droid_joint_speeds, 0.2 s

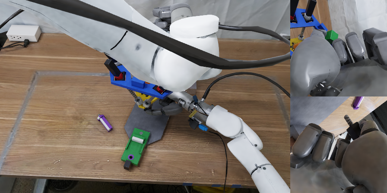R joints -43 -25 -23 -77 -10 27 26, 531 24 110, -20 85 -49, -97 -23 -1, 27, tips -29 -149 234, -28 -187 237, -7 -141 131, 15 -145 126, 32 -144 124. L joints -94 0 125 -123 -4 46 -51, 519 23 419, 43 77 -48, 89 -45 6, 19, tips -47 146 236, -46 174 236, -18 134 146, 1 139 144, 16 150 121. Camera 2 10 853, 61 3 -79, 5 -100 1

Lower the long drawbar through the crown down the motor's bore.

[0.00, 0.00, 0.00, 0.00, 0.00, 0.00, 0.00, 1.00, 0.000, 0.000, 0.000, 0.000, 0.000, 0.000, 0.000, 0.000, 0.000, 0.000, 0.000, 0.000, 0.000, 0.000, 0.000, 0.06, -0.05, 0.03, -0.02, 0.01, 0.09, 0.03, 1.00, 0.000, 0.000, 0.000, 0.000, 0.000, 0.000, 0.000, 0.000, 0.000, 0.000, 0.000, 0.000, 0.000, 0.000, 0.000]
